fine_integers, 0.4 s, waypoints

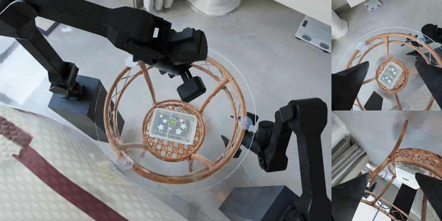R 226 -136 -173, 29 75 -60, -86 -8 -51, 86. L 187 58 170, 45 -33 -83, -60 -80 -1, 86. Camera -114 -41 721, 29 17 -94, 51 -86 0
22644,-13591,-17276,-18087,13015,2819,8572,18672,5778,17023,27022,-9037,8279,8600

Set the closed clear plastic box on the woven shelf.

29041,-20712,-17502,-16132,15404,937,8568,18670,5770,17015,27028,-9045,8268,8566
